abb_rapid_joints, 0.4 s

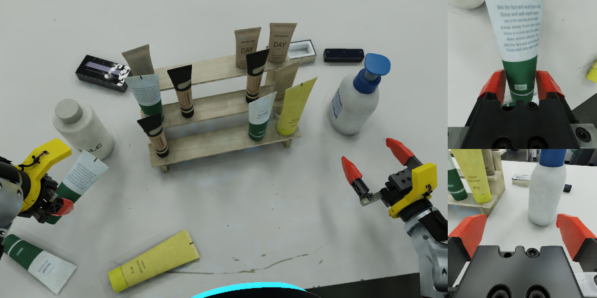R joints 11 -32 -24 -15 36 18 29, 293 -261 89, 95 27 -18, 27 -96 -1, 87. L joints -71 83 -61 5 -25 59 -72, 278 273 73, 10 -17 -98, -72 -70 4, 36. Camera 83 20 639, 41 -5 -91, -12 -99 0
T_ROB_R: MoveAbsJ [10.8,-32.2,-23.6,-15.1,36.0,17.6,29.4], vmax, fine, tool0;
T_ROB_R: g_MoveTo 86.6;
T_ROB_L: MoveAbsJ [-71.2,83.4,-60.9,5.4,-24.7,58.6,-72.4], vmax, fine, tool0;
T_ROB_L: g_MoveTo 35.5;

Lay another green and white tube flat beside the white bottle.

T_ROB_L: MoveAbsJ [-72.9,72.8,-70.5,32.5,-11.8,48.7,-78.3], vmax, fine, tool0;
T_ROB_L: g_MoveTo 24.6;
